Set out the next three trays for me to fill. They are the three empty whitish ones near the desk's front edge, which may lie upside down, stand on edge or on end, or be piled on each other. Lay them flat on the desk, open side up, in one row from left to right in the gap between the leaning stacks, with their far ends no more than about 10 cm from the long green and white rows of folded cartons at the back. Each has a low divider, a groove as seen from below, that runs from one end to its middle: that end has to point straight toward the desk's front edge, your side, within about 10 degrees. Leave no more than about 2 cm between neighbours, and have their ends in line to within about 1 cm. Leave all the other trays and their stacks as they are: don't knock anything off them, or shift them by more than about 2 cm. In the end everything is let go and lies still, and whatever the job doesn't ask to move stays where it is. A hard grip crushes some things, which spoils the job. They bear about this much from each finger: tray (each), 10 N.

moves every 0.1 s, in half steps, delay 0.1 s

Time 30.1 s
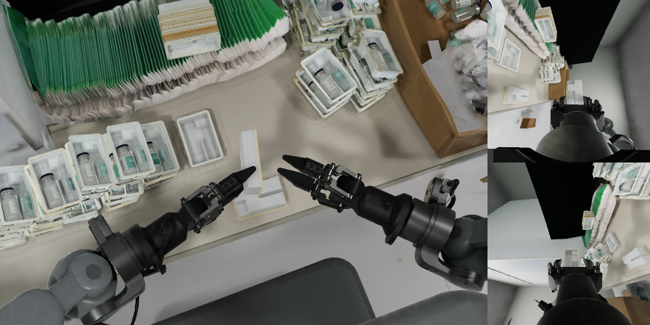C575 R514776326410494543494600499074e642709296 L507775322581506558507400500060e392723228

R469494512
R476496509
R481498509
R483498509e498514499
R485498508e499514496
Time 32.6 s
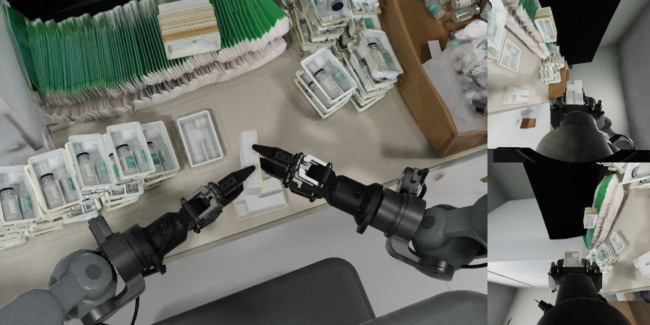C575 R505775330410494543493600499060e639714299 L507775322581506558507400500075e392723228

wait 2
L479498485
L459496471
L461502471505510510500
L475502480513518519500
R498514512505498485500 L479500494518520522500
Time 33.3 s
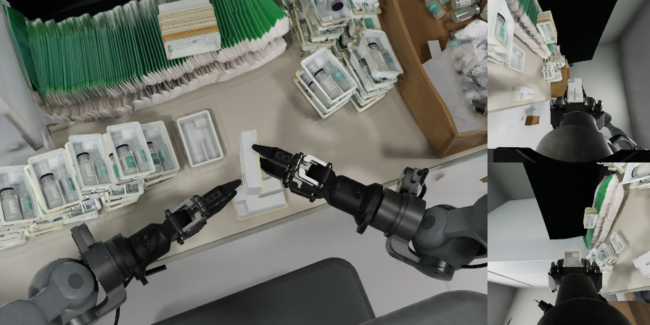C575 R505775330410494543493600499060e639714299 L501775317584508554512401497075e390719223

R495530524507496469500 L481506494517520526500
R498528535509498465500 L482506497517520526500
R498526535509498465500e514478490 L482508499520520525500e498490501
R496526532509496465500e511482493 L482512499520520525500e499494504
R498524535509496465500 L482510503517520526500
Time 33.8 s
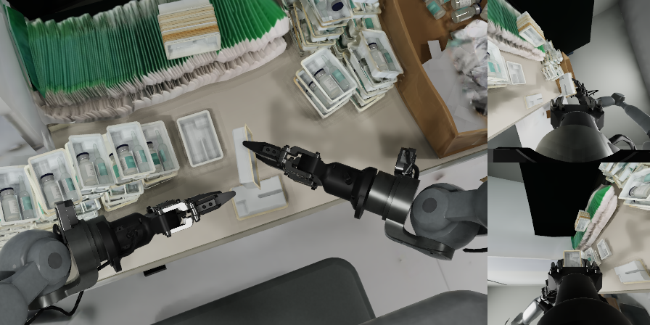C575 R503785335410518540522597505060e640710299 L497777315590520539531408476075e389715225

R496524534509496465500 L486508504517520526500
R494522534511496466500 L488506505520522525500
R491522531511496466500 L489510503518522524500
R489524530509496465500 L488514505517520526500
R487524529508494467500 L491514503517520526500
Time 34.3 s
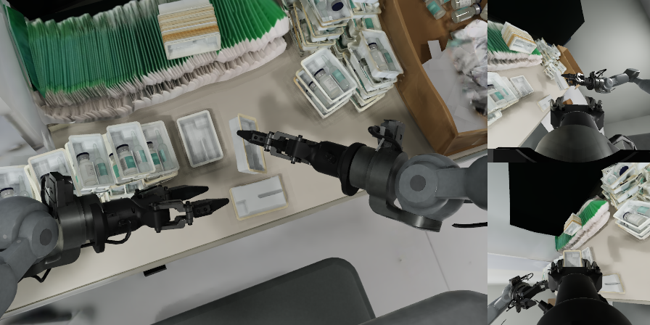C575 R503794343420545540553584512060e638706302 L494780315589536527545423454075e389711229

R485524529508494467500 L493514504518522524500
R489528530509496465500 L493514504518522524500
R487528529509494465500 L493514504517522526500
R485528527509492465500 L493514504517522526500
R487530529509494463500 L494512505518522524500
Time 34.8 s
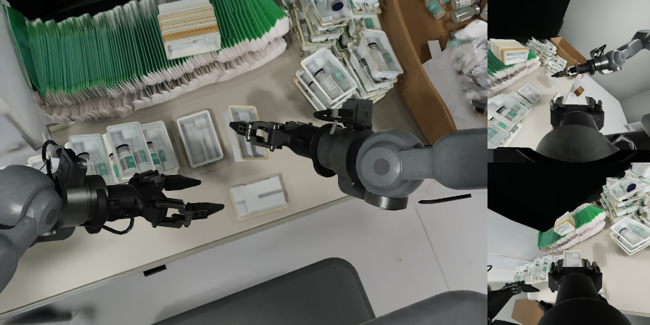C575 R502803350437566541577561519060e628705312 L491785316583553517550444433075e390706236

R485530527509494463500 L495514503518522524500e507468533
R484530526509494465500 L495514503517522526500e508464534
R485532527509494465500 L495514503517522526500
R487534528507494462500 L495514503517522526500
R486534525507494462500 L494514500517522526500
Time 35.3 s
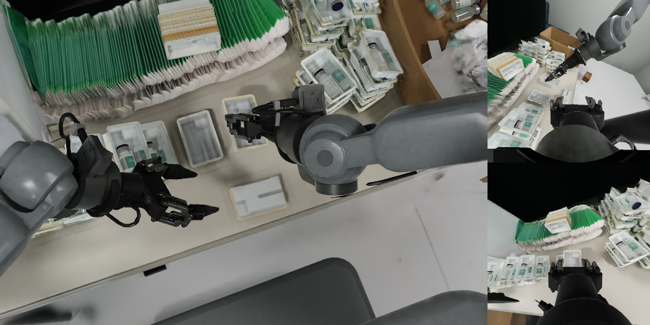C575 R501812357461581544592530526060e610704324 L489789318571569512545468417075e392700243

R485528523507494469500 L496512501516520522500
R488520513505494478500 L498508499510514516500
R494520506503496484500 L498506499507510512500e509472519
R498520506504498487500 L498506501507510512500e509470519
R501520504502498486500 L498506499507510511500
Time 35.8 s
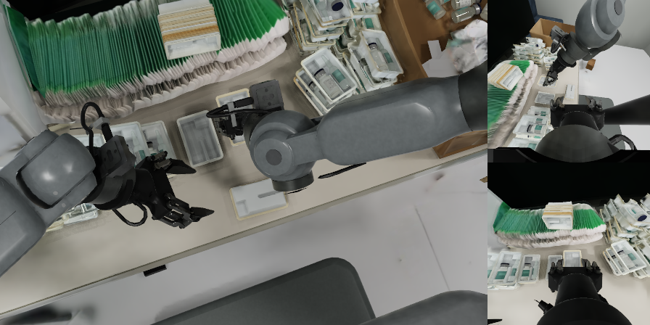C575 R499818362478585547595508530060e593704330 L488791318561579511537484408075e394694248

R501520502502498488500 L499506498506508508500
R501516502503500490500 L499506498506506508500
R502514501502500494500 L500504500505506506500e507478512
R500508500 L498506499507510512500e513472521
R504504501 L493510502511514520500
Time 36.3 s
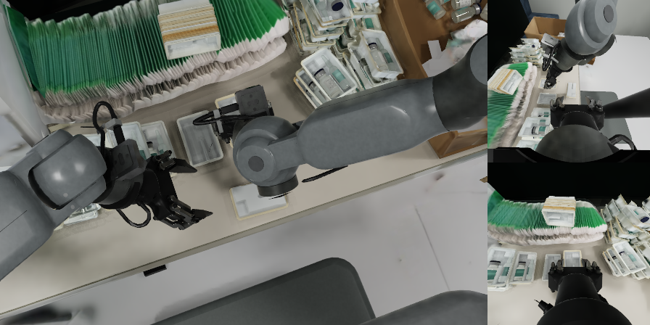C575 R499821362484586548595501531060e587706331 L487792319555582512532492405075e395691251

R504502501 L496508499510514516500
L499506498506508508500
hold
hold
hold
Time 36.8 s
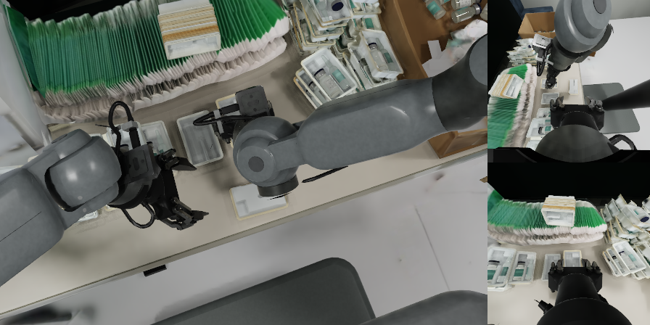C575 R499822362484586548595501531060e586706331 L487794319549586513525501403075e397688254

hold
R496516501
R493528502
R492530498
R495524496
R497520497
R497516497
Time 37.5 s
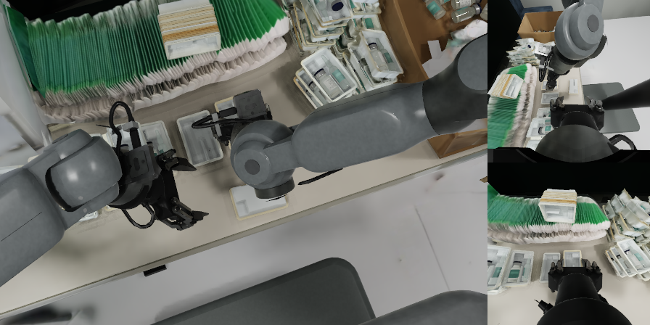C575 R499827362484586548595500530060e584709331 L487794319549586513525501403075e397687254

R496514499
R496512499
R498514499
R499514498
R499508498
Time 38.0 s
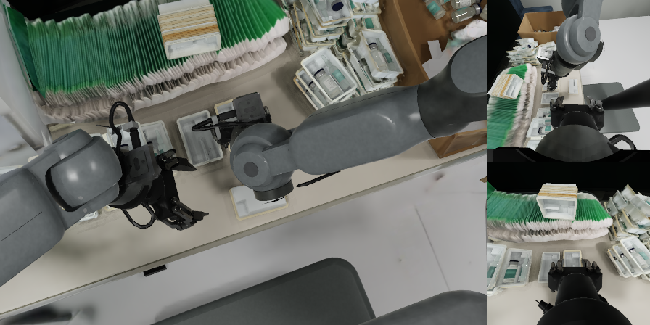C575 R498830363484586549595500530060e583711331 L486794319549586513525501403075e397687254

R499506496500498500506
R501506496498498499506
R501506496
hold
hold
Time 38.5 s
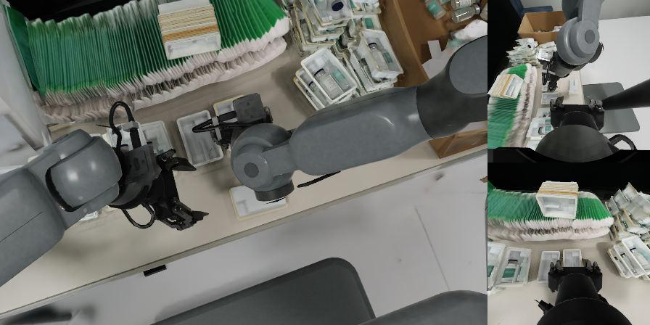C575 R498831362484586548595500531064e583711331 L486794319549586513525501403075e397688254

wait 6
R502474492 L502504501
R504448487 L504510501
R509434484506490508500 L504516501
R515434484509478517500 L504518501
R536446478509474519507 L504518501e508496515
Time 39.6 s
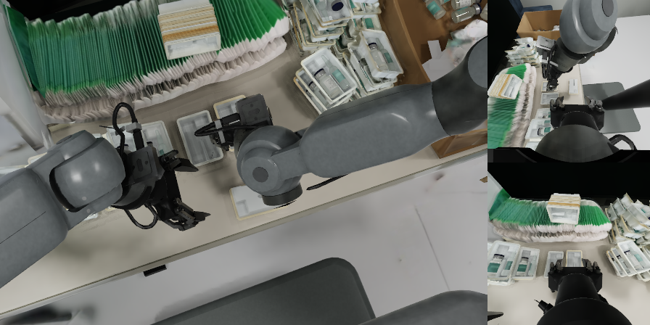C575 R497822359477584549593504537065e589706330 L487796319548586513525501403075e398688255

R546452481511474520507 L506520502e510496516
R549456477511474520505 L503522503
R551458476509476519500 L505524504
R551458478508476521500 L508528502
R552458480510474522500 L508528502
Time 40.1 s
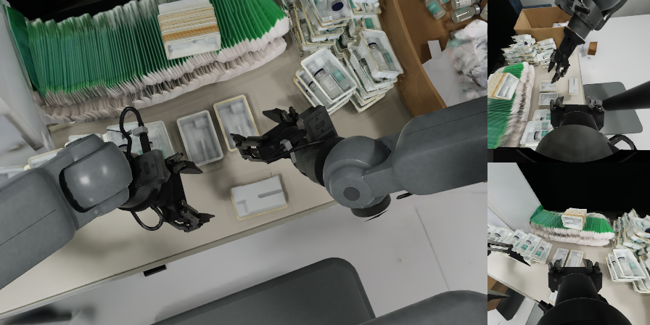C575 R504809352448572545577516562071e615698321 L489801319548586513525501403075e399690258

R556460480511476520500 L508530502
R556460482509478519500 L508532502
R552460480508476521500 L510532503
R553460485510476522500 L510532503
R554462487511478520500 L510530503
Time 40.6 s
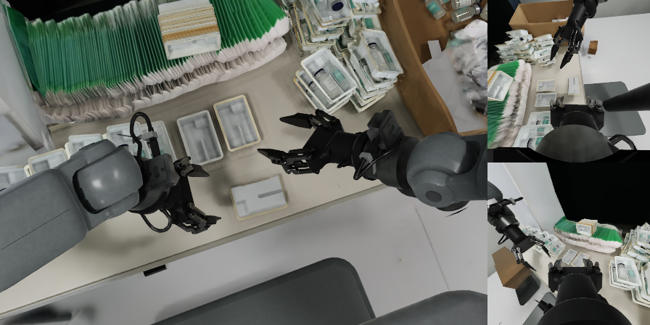C575 R513798343423555532552524582071e638694303 L491808320548586513525501403075e402694262

R552462487511478520500 L508532502e514512517
R550460486510476522500 L507530504
R550462486510476522500 L507530504
R548464486511476520500 L510526503
R548466481511474520500 L510524503
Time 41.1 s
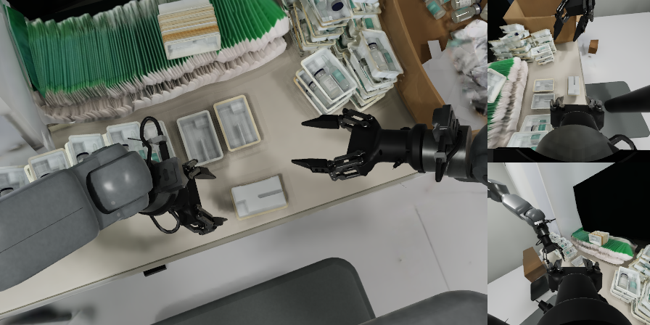C575 R523787336408535514524524594071e648694289 L494816321548586513525501403075e405697266

R531482493507486511500 L504514501
R526488496506490508500 L503512503
R522476484507482512500 L505512504
R526480491507484512500 L506512502
R515490498505492506500 L503508503
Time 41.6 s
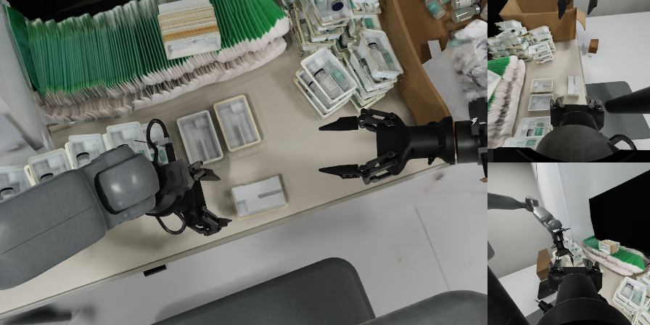C575 R531780332403522500504519598071e649695288 L495819321548587513525501403075e406700267

R512494495503494505500 L503506503
R511486491504490507500 L503506503
R512490493503492505500 L504504501
R509492497503494505500 L501504502
R507492496503494505500 L501504502
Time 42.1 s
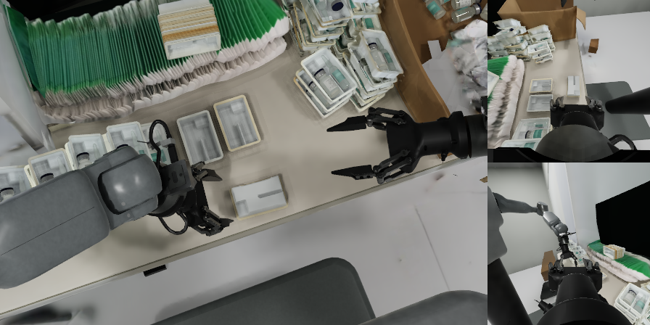C575 R534777330402517493496517599071e649695289 L496821321548587513525501403075e407701268

R507494496503494503500 L501504502
R507490496503494505500e501510496 L504504501
R507492496503494505500e501510496 L503504503
R507498498 L501502502
R504502499
